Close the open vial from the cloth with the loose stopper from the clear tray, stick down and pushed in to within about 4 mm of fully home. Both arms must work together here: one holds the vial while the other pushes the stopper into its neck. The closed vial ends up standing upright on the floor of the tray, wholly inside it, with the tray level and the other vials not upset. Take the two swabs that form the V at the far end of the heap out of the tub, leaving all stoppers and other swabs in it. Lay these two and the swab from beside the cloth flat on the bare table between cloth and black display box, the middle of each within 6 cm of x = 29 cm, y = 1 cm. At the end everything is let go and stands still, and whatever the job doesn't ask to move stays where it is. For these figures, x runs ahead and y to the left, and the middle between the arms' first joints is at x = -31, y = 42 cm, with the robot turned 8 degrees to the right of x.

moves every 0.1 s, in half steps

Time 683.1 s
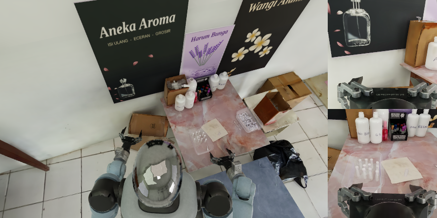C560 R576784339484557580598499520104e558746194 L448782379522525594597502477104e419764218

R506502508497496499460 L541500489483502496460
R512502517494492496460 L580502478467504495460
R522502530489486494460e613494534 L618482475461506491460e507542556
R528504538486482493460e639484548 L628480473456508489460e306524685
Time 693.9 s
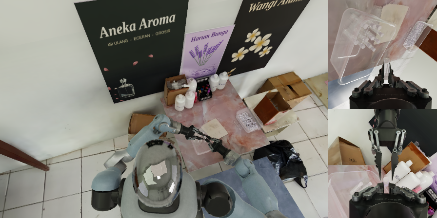C560 R556782363440525576545432558011e614726224 L559777355587548487546432557023e426772312

hold
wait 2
L484488498
L467476499
R497506493486492493490 L438468503507498501500
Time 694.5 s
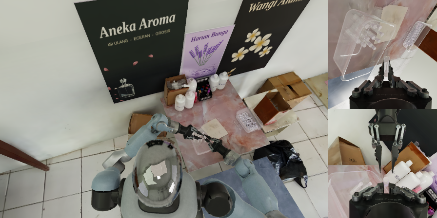C560 R556783362439527575544433560011e615724225 L555774355586549487547432557024e423772312

R494512485473484483490 L417466506515498504500
R489512481466478478490 L395468509526496509500
R487514475459476476490 L384470509533496510500e422492466
R489514474458474475490 L379470507533496512500e419488459
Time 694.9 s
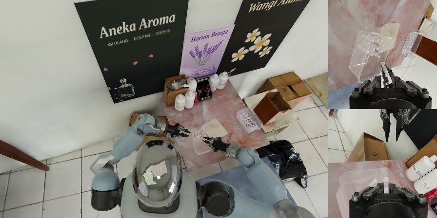C560 R555786358435554554524447581011e623711236 L533769358583555499550426545024e407769308

R490512476459474476490 L381468508533496510500
R492514477459474476490 L390472509531496511500
R496514480458474475490 L401476508528496510500
R496520480458474475490 L446486502516500506500
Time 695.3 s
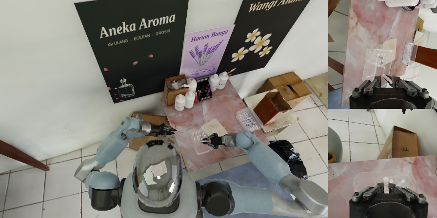C560 R552788353439576522500472596011e629695259 L512764360579560513554422531024e392764301

R497526477458474475490 L484496498
R502544475461478476490 L500500496
R504556479464480478490 Le488490503
R505570487479488487490 Le486490502
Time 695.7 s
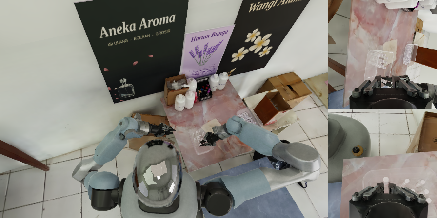C560 R551796348449586493483498599011e625678288 L511763360579560513555422530024e390763301

R506574499493496494490
R508562494
R505544496
R504528498
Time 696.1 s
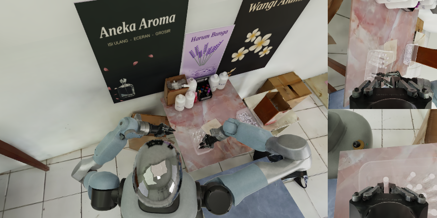C560 R551807348451586491483500598011e622680297 L511763360579560513555422530024e389762301

R504518498
R503510501
R503504501
hold
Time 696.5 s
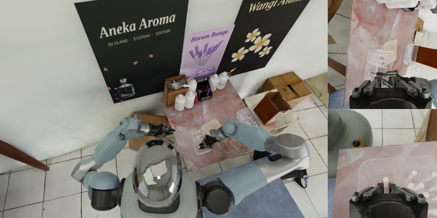C560 R551808348451586491483501598011e621680298 L511763360579560513555422530024e389762301

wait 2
R502502499502500499514
R500502500502500499511
R500500500500500500509
hold
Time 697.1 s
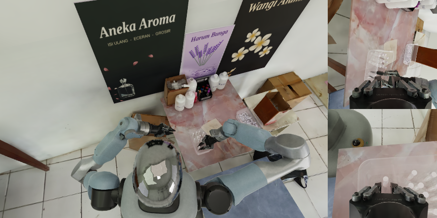C560 R552808348451587491483500598020e622680298 L511763360579560513555422530024e389762301

hold
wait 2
R499484498
R499468498
R501430502
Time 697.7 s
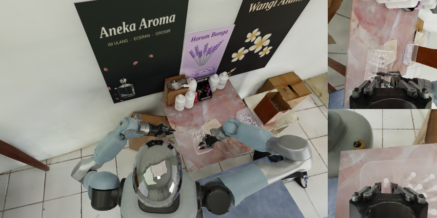C560 R552804347451587490482501598020e623679294 L511763360579560513555422530024e389762301

R502402504
R526408524502518499500
R554430538501536497500
R576468545498546496500
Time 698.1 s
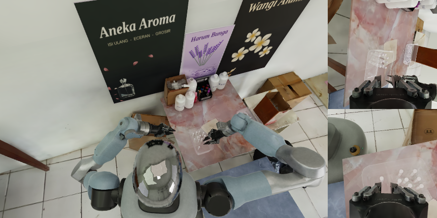C560 R559788352451587498499502600020e626679281 L511763360579560513555422530024e389762301

R584492553500550496500
R592506551498554496500e514536448
R592506551498554496500
R592504556500554496495
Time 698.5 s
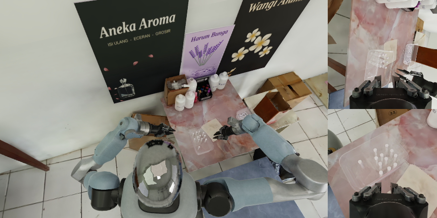C560 R577789362457589515536503593020e629684271 L511763360579560513555422530024e389762301

R591504554500554496495
R590504552498552496500
R593504553498552496500
R595504552500554496500
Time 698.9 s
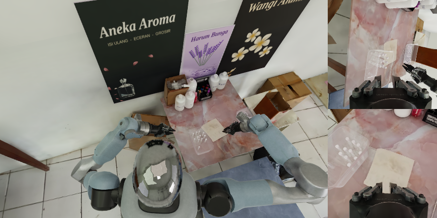C560 R595790373467590529569502573016e629686269 L511763360579560513555422530024e389762301

R595506548498554496500
R600512548498550495500
R607516551498550495500
R598524540498534496500
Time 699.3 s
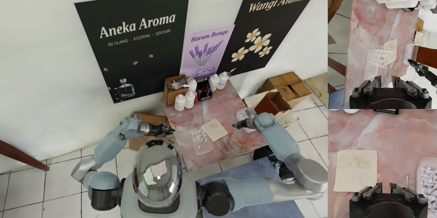C560 R613793383481591537589501545016e629685273 L511763360579560513555422530024e389762301

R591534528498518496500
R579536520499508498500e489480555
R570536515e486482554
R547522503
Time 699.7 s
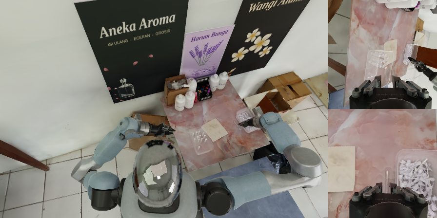C560 R627799388483591538592500540016e627682282 L511763360579560513555422530024e389762301

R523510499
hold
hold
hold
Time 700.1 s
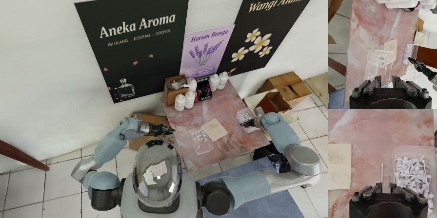C560 R628800387484591537592500540016e627682283 L511763360579560513555422530024e389762301

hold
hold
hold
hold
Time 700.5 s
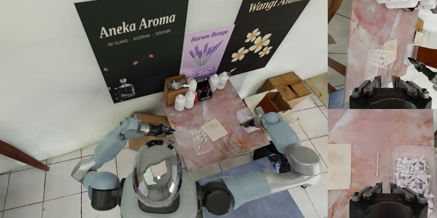C560 R628800387484591537592500540016e627682283 L511763360579560513555422530024e389762301

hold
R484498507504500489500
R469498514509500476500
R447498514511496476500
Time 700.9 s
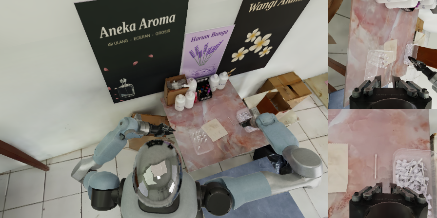C560 R626800389495591541592488538016e627682282 L511763360579560513555422530024e389762301

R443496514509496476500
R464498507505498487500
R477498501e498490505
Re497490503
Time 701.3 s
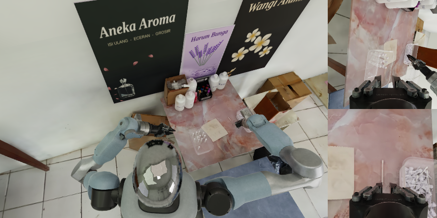C560 R621800391501590544590480539016e627681282 L511763360579560513555422530024e389762301

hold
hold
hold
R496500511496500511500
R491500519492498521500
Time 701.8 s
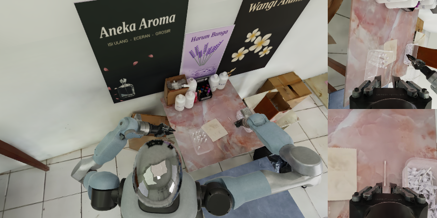C560 R619800391495591542591486540016e626680284 L511763360579560513555422530024e389762301

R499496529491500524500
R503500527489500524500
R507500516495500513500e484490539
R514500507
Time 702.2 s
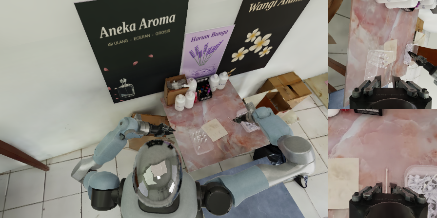C560 R618799396483591538591500541016e623679293 L511763360579560513555422530024e389762301

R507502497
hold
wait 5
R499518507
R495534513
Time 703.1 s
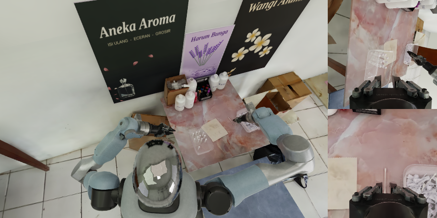C560 R618801397483591538591500541016e622679295 L511763360579560513555422530024e389762301

R493546514
R494548516
R497538512
R499528507
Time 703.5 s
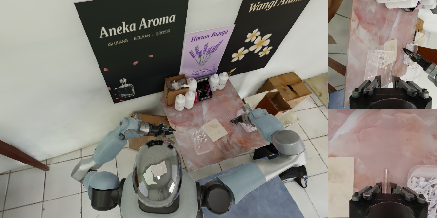C560 R617809399483591538591500541016e620682302 L511763360579560513555422530024e389762301

R500518504
R498512501
R500506500499502498483
R498506496497500499483
